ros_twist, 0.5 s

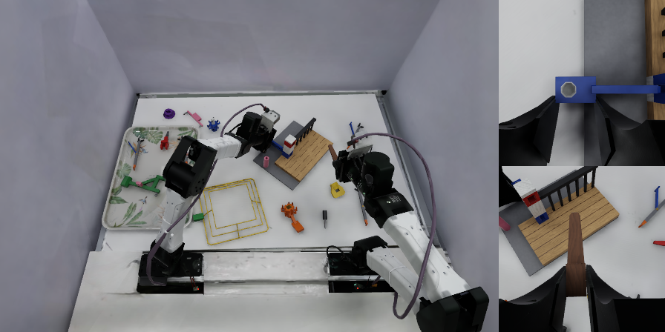R 280 -233 199, 89 23 -39, 25 -97 0, 20. L 473 -16 40, 60 -54 -59, -66 -75 0, 40. Camera -173 54 959, 50 0 -87, -1 -100 0

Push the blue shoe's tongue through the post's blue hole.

right_twist: {linear: {x: 0.000, y: 0.000, z: 0.000}, angular: {x: 0.00, y: 0.00, z: 0.00}}
right_gripper: {position: 0.000}
left_twist: {linear: {x: -0.003, y: -0.003, z: 0.002}, angular: {x: 0.00, y: 0.00, z: 0.00}}
left_gripper: {position: 0.000}
